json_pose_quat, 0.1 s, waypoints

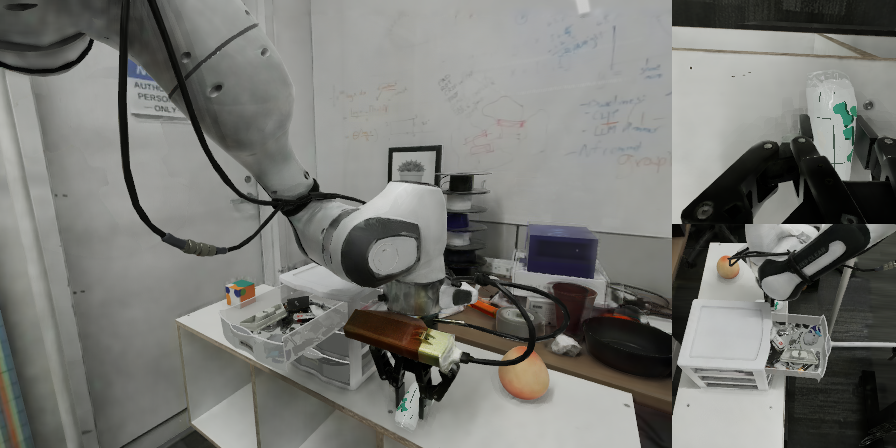R 638 -195 16, -1 0 -100, -9 100 0, 35. Camera 222 -403 396, 75 63 -19, 64 -77 -3
{"arm": {"position": [0.638, -0.195, 0.016], "rotation": [0.004, 0.043, -0.999, 0.000], "gripper": 0.035}}

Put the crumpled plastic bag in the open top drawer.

{"arm": {"position": [0.638, -0.195, 0.028], "rotation": [0.005, 0.041, -0.999, 0.001], "gripper": 0.000}}
